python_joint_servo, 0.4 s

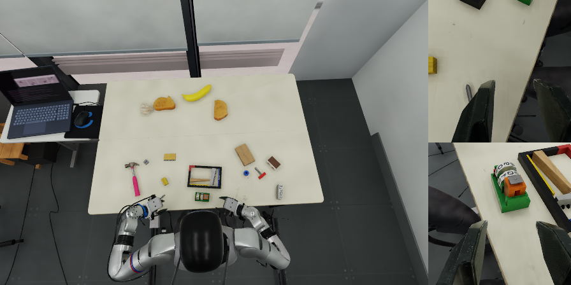R joints 23 -44 17 -28 10 7 38, 146 -64 57, 36 81 -47, 91 -41 -1, 45. L joints 24 60 8 -20 -16 11 -62, 152 196 67, 23 -62 -75, -93 -37 2, 35. Camera 68 -35 1104, 35 -2 -94, -7 -100 0
right.servo_j([0.394, -0.767, 0.298, -0.493, 0.170, 0.116, 0.666])
right.gripper.move(0.045)
left.servo_j([0.424, 1.050, 0.138, -0.357, -0.274, 0.191, -1.085])
left.gripper.move(0.035)

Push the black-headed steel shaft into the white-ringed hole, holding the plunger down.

left.servo_j([0.541, 1.039, 0.326, -0.119, -0.312, 0.041, -1.147])
left.gripper.move(0.036)
